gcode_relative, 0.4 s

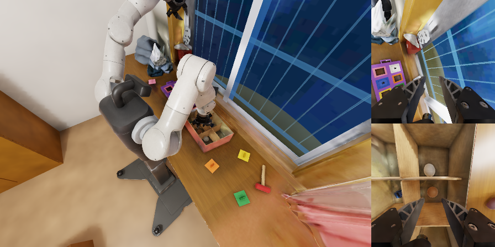R 358 -125 103, 0 0 -100, -96 28 0, 43. L 628 303 601, 69 0 -72, 66 -42 63, 32. Camera -110 -435 913, 41 40 -82, 70 -71 0

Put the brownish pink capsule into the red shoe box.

T1 G91 G1 X0.8 Y-0.4 Z24.3 A0.0 B0.0 C0.0 S42.2
T2 G91 G1 X0.0 Y0.0 Z0.0 A0.0 B0.0 C0.0 S31.4
